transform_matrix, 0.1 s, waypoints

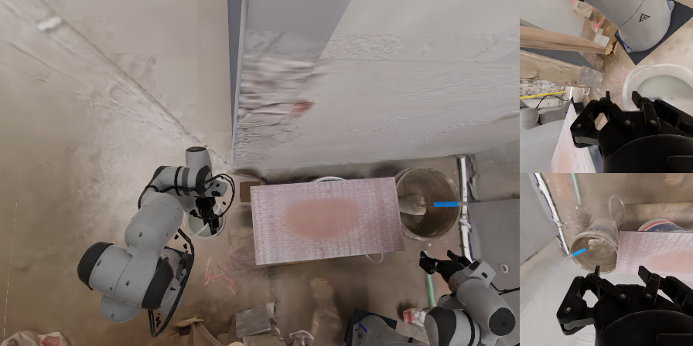R 367 -414 511, 45 2 -89, -35 92 -15, 88. L 207 348 274, -69 -38 -62, 33 59 -74, 56. Camera 213 334 1624, 19 -7 -98, 31 -94 13
right matrix: -0.823 -0.350 0.448 0.367 -0.381 0.924 0.024 -0.414 -0.422 -0.151 -0.894 0.511; gripper: 0.088
left matrix: -0.646 0.332 -0.687 0.207 0.711 0.591 -0.382 0.348 0.279 -0.735 -0.618 0.274; gripper: 0.056

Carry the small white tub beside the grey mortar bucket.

right matrix: -0.701 -0.590 0.400 0.401 -0.628 0.777 0.044 -0.325 -0.337 -0.220 -0.915 0.517
left matrix: -0.642 0.345 -0.685 0.233 0.710 0.604 -0.363 0.369 0.288 -0.719 -0.632 0.293; gripper: 0.057
